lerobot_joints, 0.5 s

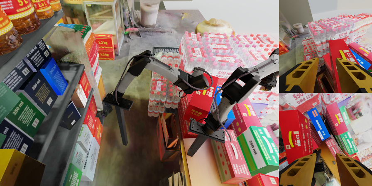R joints -41 82 90 -82 -9 -30, 231 -476 650, 31 -5 -95, -17 -99 0, 45. L joints -81 118 93 -23 -64 -40, 227 -152 600, 93 -15 -32, -19 -98 -7, 40. Camera -547 -77 1250, 61 24 -75, 37 -93 0
{"right_j1.pos": -41.5, "right_j2.pos": 82.4, "right_j3.pos": 90.3, "right_j4.pos": -82.5, "right_j5.pos": -9.2, "right_j6.pos": -29.9, "right_grip.pos": 48, "left_j1.pos": -80.8, "left_j2.pos": 118.0, "left_j3.pos": 93.2, "left_j4.pos": -22.6, "left_j5.pos": -63.5, "left_j6.pos": -39.9, "left_grip.pos": 42}

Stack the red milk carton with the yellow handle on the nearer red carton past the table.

{"right_j1.pos": -41.5, "right_j2.pos": 82.4, "right_j3.pos": 90.3, "right_j4.pos": -82.5, "right_j5.pos": -9.2, "right_j6.pos": -29.9, "right_grip.pos": 48, "left_j1.pos": -80.8, "left_j2.pos": 117.2, "left_j3.pos": 92.8, "left_j4.pos": -22.8, "left_j5.pos": -57.5, "left_j6.pos": -41.1, "left_grip.pos": 43}
